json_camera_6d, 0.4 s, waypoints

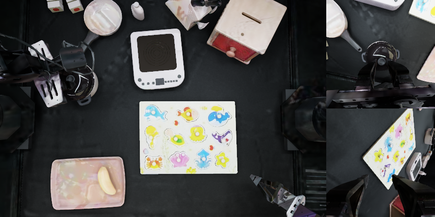R 252 193 579, -62 -36 70, -57 -41 -71, 42. L -253 -80 588, 21 -2 98, 33 94 -5, 22. Camera 677, 2 -7 -100
{"right": {"position": [0.252, 0.193, 0.579], "rotation": [-0.542, 0.839, -0.051, -0.571, -0.412, -0.710], "gripper": 0.042}, "left": {"position": [-0.253, -0.080, 0.588], "rotation": [0.921, -0.332, -0.205, 0.329, 0.943, -0.048], "gripper": 0.022}}

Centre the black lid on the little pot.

{"right": {"position": [0.251, 0.193, 0.579], "rotation": [-0.543, 0.839, -0.051, -0.571, -0.412, -0.710], "gripper": 0.042}, "left": {"position": [-0.252, -0.082, 0.594], "rotation": [0.919, -0.337, -0.207, 0.333, 0.941, -0.053], "gripper": 0.000}}
